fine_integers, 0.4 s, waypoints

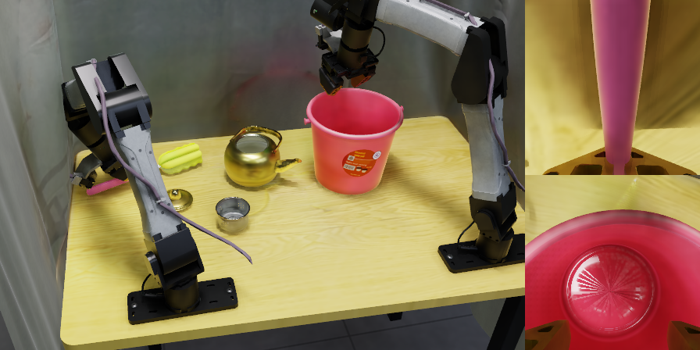R 346 -93 222, 34 -2 -94, 25 -96 11, 49. L 384 396 24, 12 -41 -91, 95 30 -1, 1. Camera -731 306 852, 78 -16 -61, -20 -98 0
34557,-9284,22219,30054,4048,5292,4920,38448,39615,2406,16303,22403,-3807,141

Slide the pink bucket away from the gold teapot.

34817,-20935,22836,31875,7089,2948,5030,38458,39591,2418,16280,22393,-3824,56
